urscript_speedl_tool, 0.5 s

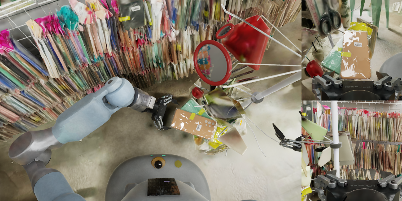R 473 826 124, -40 31 86, 91 -2 42, 104. L 102 964 144, 70 69 -18, -33 9 -94, 100. Camera 1536, 0 98 22, 100 0 0

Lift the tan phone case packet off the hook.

speedl(in_tool([0.000, 0.000, 0.000, 0.00, 0.00, 0.00]), a=5) # right
rq_move(0) # right
speedl(in_tool([0.000, 0.001, 0.026, 0.00, 0.00, 0.00]), a=5) # left
rq_move(13) # left
